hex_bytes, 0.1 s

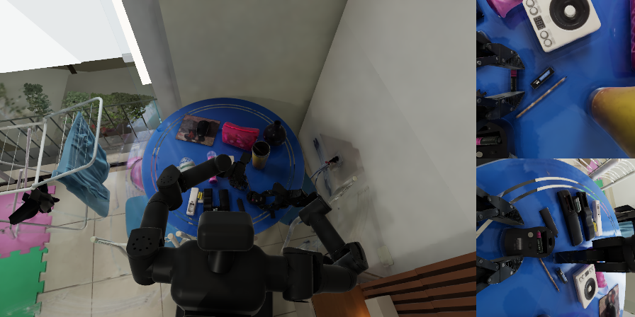R 149 1364 533, -70 69 19, 26 0 97, 57. L 36 1376 613, 6 99 16, 92 0 -39, 44. Camera 1389, 2 87 49, 100 -2 0

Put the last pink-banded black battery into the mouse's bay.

80080080080080080098C8007FC7FA80D8047FCAA3
